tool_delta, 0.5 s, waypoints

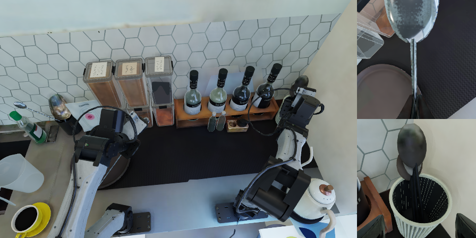R 467 649 506, 50 38 78, 86 -14 -49, 60. L -188 635 347, 9 83 55, 79 28 -55, 4. Camera 888, -2 82 57, 100 3 0

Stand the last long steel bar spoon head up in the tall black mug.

R499502495500499499501 L500325449543545449496
